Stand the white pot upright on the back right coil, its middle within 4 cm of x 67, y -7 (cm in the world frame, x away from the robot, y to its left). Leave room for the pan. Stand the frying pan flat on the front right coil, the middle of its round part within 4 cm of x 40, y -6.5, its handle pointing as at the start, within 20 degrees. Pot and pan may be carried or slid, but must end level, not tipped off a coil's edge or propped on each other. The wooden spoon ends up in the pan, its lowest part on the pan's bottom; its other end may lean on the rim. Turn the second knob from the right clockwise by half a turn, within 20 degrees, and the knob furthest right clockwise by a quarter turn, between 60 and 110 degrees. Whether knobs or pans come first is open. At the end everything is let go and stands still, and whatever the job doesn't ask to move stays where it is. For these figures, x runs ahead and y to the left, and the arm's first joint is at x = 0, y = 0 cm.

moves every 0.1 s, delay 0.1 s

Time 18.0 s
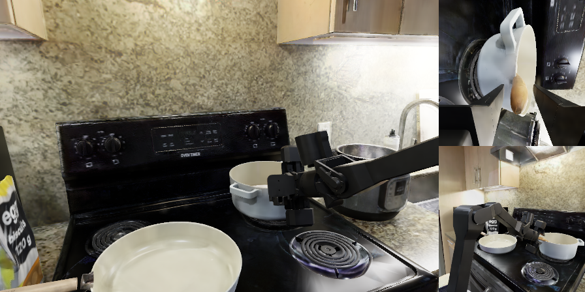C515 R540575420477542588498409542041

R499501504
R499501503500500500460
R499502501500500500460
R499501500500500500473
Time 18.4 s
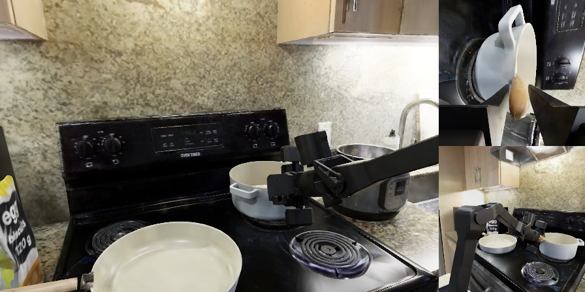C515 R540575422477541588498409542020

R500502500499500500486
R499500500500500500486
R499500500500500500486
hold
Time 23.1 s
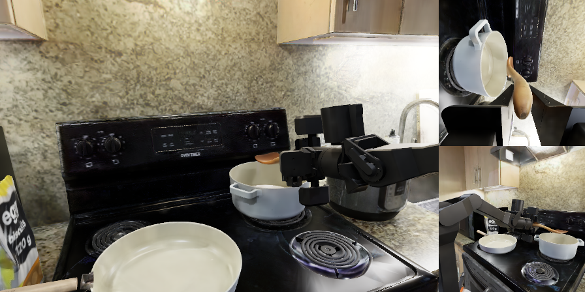C515 R543551409476523594493403522014

R516497515504494482490
R519497516505493480490
R521498517506492478490
R522498517506492477490
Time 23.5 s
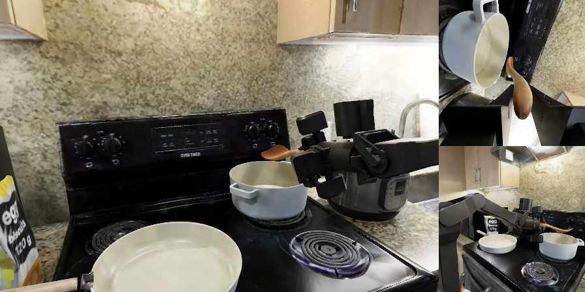C515 R550550415474523594467407514014

R524498516507492476490
R525497515507492476490
R525496514508492477490
R526496512508493477490
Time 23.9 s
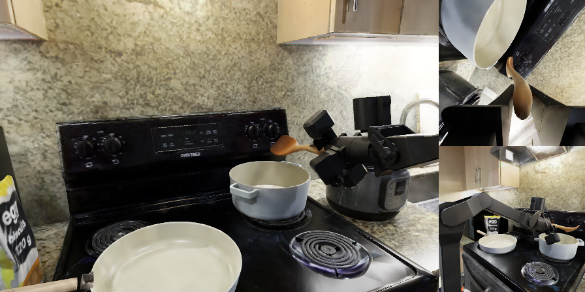C515 R561549422470523593438421500014

R524498511507493479490
R522497509507494481490
R520498507506494484490
R516499505505495486490
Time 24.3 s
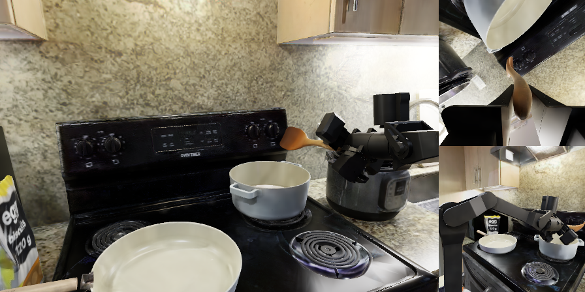C515 R571547426468521592420442485014

R512498504504497490490
R506499502502498494490
R503500501
hold
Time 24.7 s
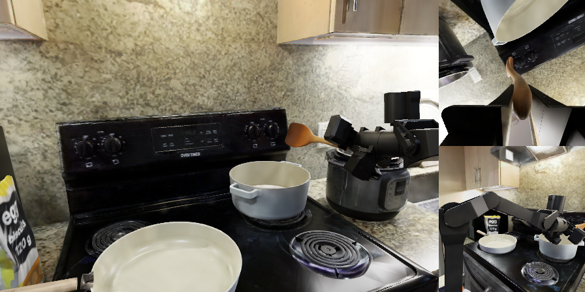C515 R575546428467521592414453480014

hold
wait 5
R496501504
R493500508
R490501511500499501490
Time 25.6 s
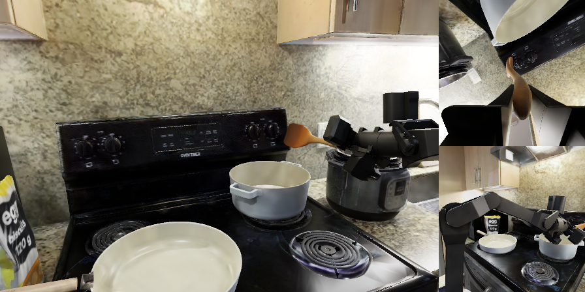C515 R574546429466521592414453479014

R492501512
R493502512
R494502512
R492498507499501502490
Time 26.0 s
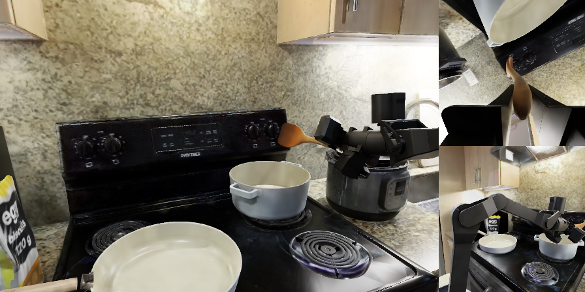C515 R570547434465521591415453478014

R490496503499501503490
R489493500499501504490
R489492499499501504490
R487491497499500504490
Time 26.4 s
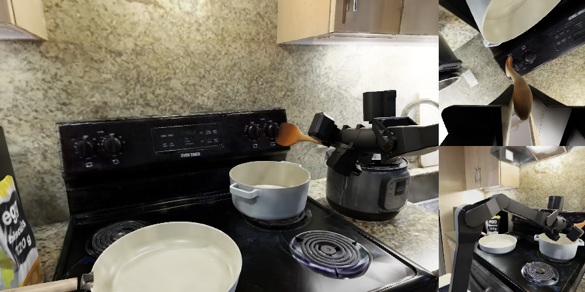C515 R567546435467521592416449482014

R486490497499500504490
R485491497499500504490
R485490497499500504490
R485489497499500504490
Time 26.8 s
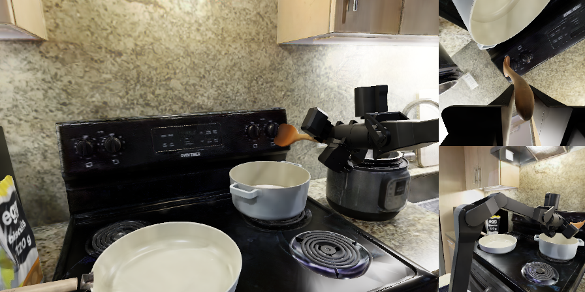C515 R562543434467522592419444484014

R486489497499500504490
R487489498498500507490
R489488498498501511490
R492487499496502516490
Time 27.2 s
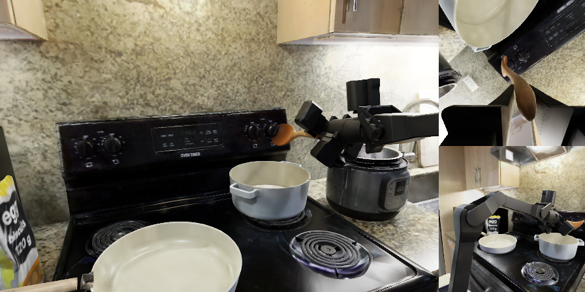C515 R559541434468522592422439488014

R494487499495502518490
R496487500494502519490
R496486501495502519490
R497487501494502519490
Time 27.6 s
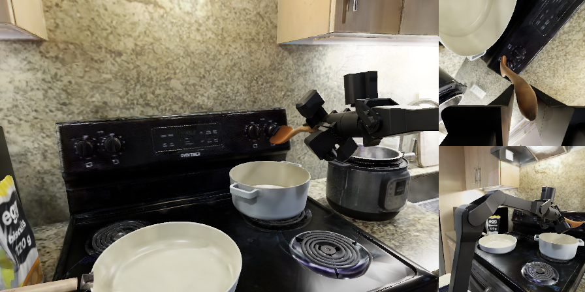C515 R558538434468523592438421498014

R497487500494502519490
R500487501494503519490
R500487501495503519490
R501485502495503520490
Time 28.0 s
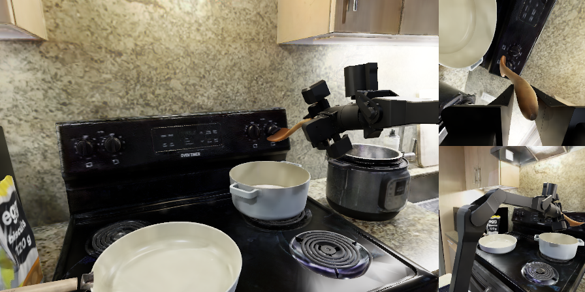C515 R558534435467523592461409509014

R502486502495503520490
R502486502495503519490
R503488502495503519490
R501490500497502512490
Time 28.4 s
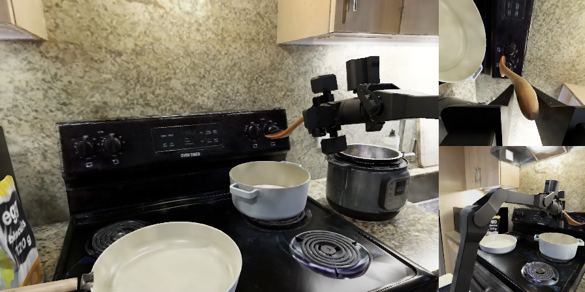C515 R559532436467523591486403520014

R500492499500500504490
R499494499
R499495499
R499494499
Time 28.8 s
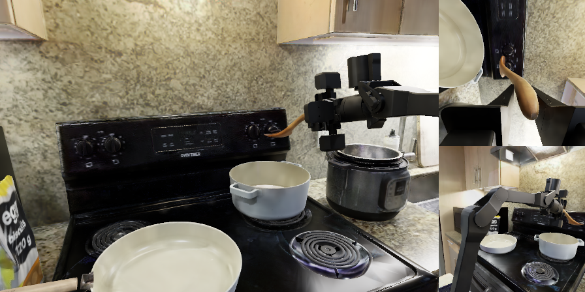C515 R559531437466523591493403522014

R499495499
R500495499
R500497499
R500497499
R499498500
hold
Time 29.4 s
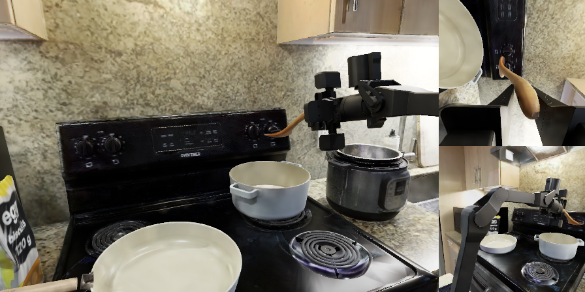C515 R559530437466523591493403522015

hold
hold
hold
R501506498
R502512496
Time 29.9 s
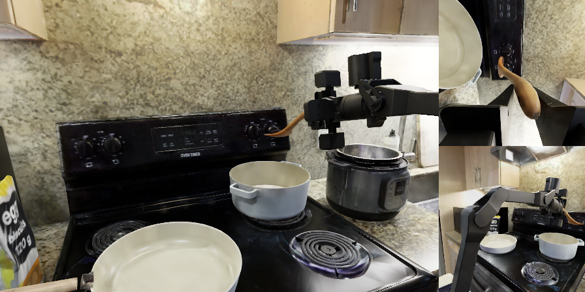C515 R559530436466522591493402521015

R502514494
R503514494
R503514493
R503512491
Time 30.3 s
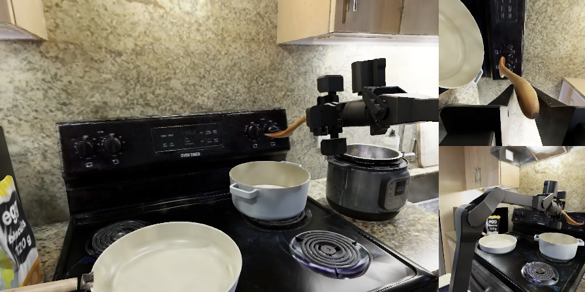C515 R560533433465520592494402519015

R503510490499500499490
R503509490499500497490
R500511492501499492490
R498511493503498488490
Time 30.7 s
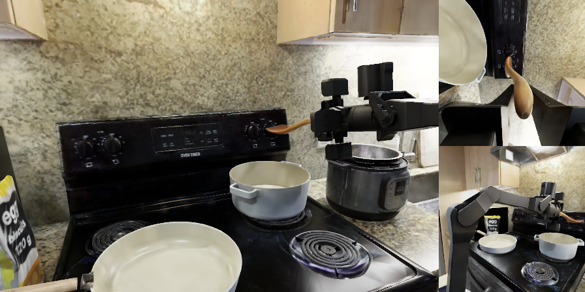C515 R561533430465520592491402518014

R495513495504497485490
R494513496504497483490
R494513497504497482490
R494512497505497482490
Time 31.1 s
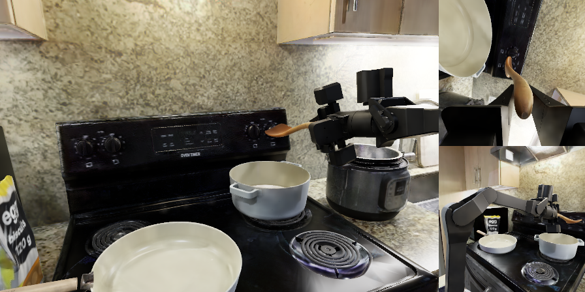C515 R559536427465519592471405509014

R493513497505497482490
R493513497504497482490
R497510498502498489490
R497510499502498490490
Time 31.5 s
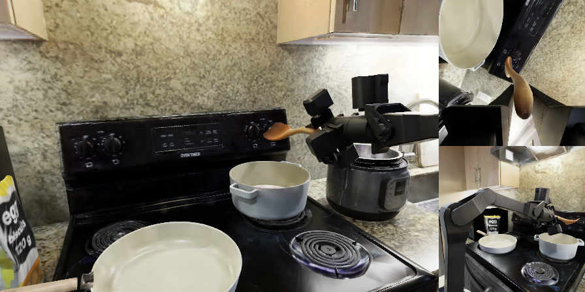C515 R556538426465520592449414499014

R497511499502498489490
R497511499502499488490
R496510498502499489490
R496510498502498490490
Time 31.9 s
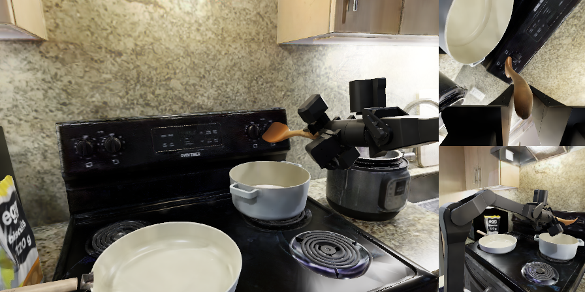C515 R555540425465520592437423493014

R497510499502498490490
R498509499501499491490
R498509499501499492490
R498509499501499492490
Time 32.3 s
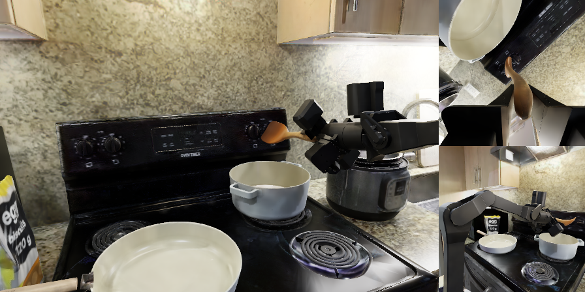C515 R554541424465519592428431487014

R498510499501499491490
R498509499501499491490
R497509499501499493490
R498508498501499493490
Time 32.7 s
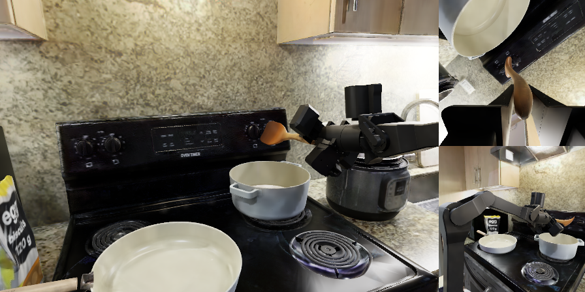C515 R553542424465519592422439483014

R498509499501499492490
R498508499501499492490
R497510499501499492490
R498509499501499493490
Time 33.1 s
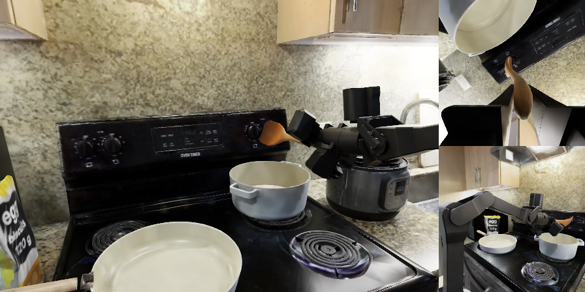C515 R552543423465519592417447480014

R499508500499499496490
R501506500
R501505500
R500507501
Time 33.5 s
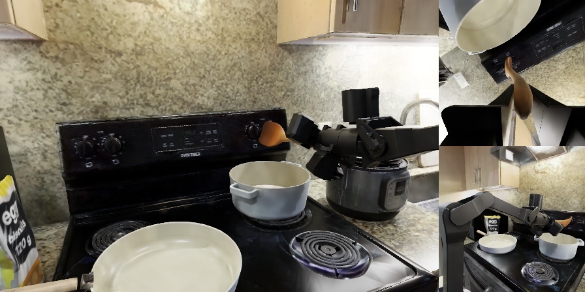C515 R552543423465520592415452478014

R499506500
R501505500
R501503500
R501503501
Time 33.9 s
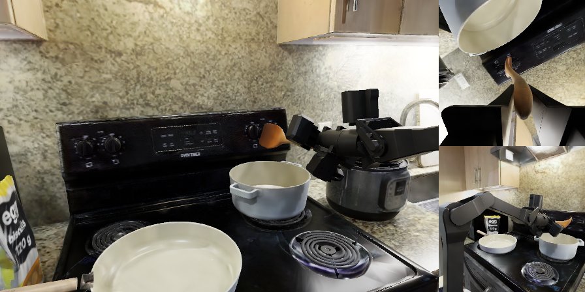C515 R552544423465521591415452479014

hold
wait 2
R501503504
R504506510
R501506512500501501490
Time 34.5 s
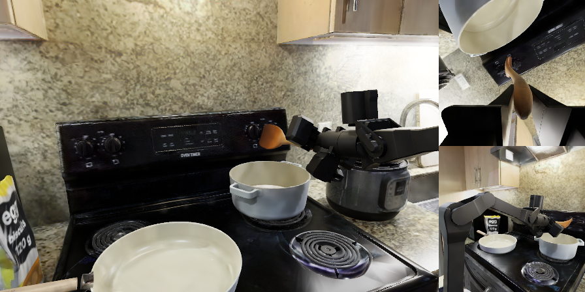C515 R552545424465521591415451479014

R499504513
R496501511
R495502510
R491496505499500502490
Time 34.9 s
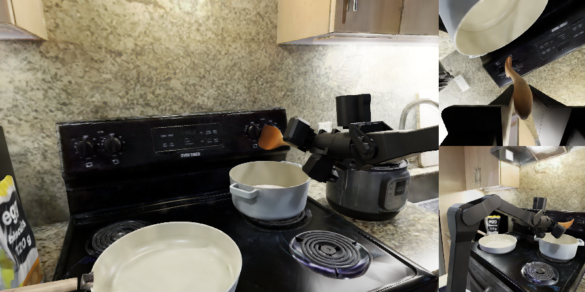C515 R551547429466521592415451479014

R489494500498501504490
R488491498499501504490
R488493498499501504490
R488491498499500504490
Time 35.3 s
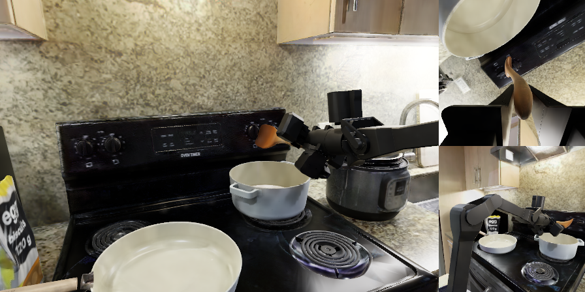C515 R547545430467521592417447483014

R487490498499500504490
R486490498499500504490
R485490498499500504490
R487490498499500507490
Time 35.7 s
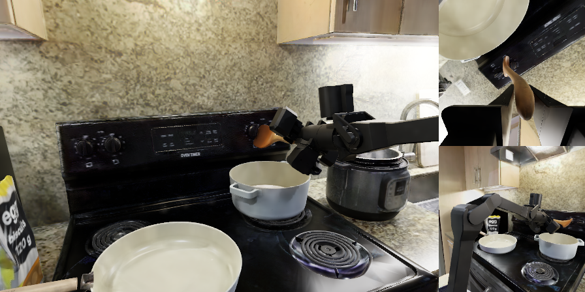C515 R543543429468522592419443485014

R489489498498501509490
R492489499496501513490
R494486500495502517490
R496487500494502519490
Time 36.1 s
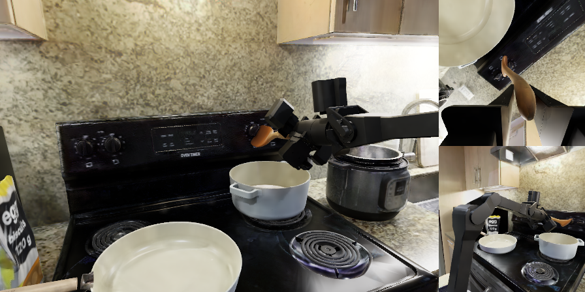C515 R541540429468522592430429493014

R497487501494503519490
R497487501495503519490
R498487501495502519490
R500488501495502519490
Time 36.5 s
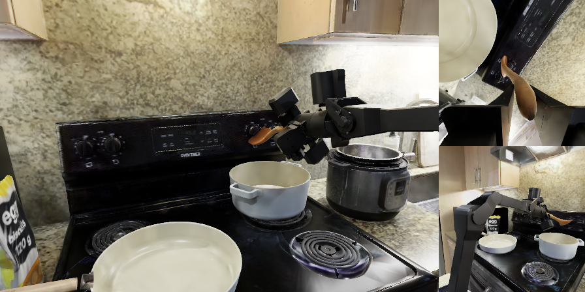C515 R540537430468523592447415503014

R502486501495503519490
R501486501495503519490
R501485502495503519490
R502487502495503519490
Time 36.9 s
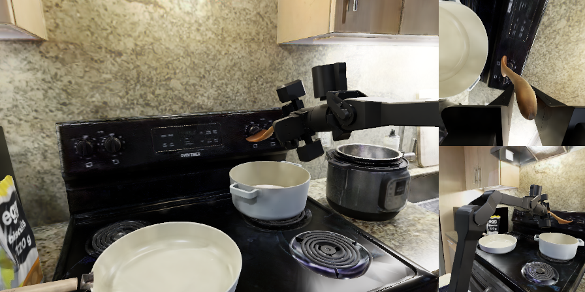C515 R541534431467523592471405513014

R504486502495503519490
R505487502495503519490
R504487502495503519490
R505489502495503519490
